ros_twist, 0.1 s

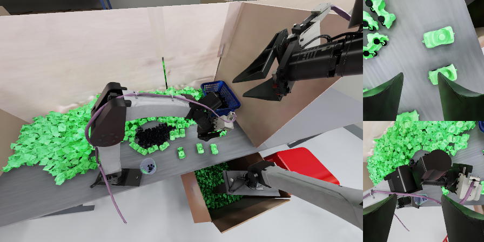R 183 -167 399, 66 51 -55, 0 -73 -69, 65. L 197 -123 89, -7 -57 -82, -99 16 -2, 51. Camera -75 -1 569, 61 3 -79, 3 -100 -2

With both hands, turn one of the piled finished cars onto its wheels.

right_twist: {linear: {x: 0.000, y: 0.000, z: 0.000}, angular: {x: 0.00, y: 0.00, z: 0.00}}
right_gripper: {position: 0.065}
left_twist: {linear: {x: 0.020, y: -0.030, z: 0.007}, angular: {x: -0.02, y: 0.00, z: 0.72}}
left_gripper: {position: 0.045}
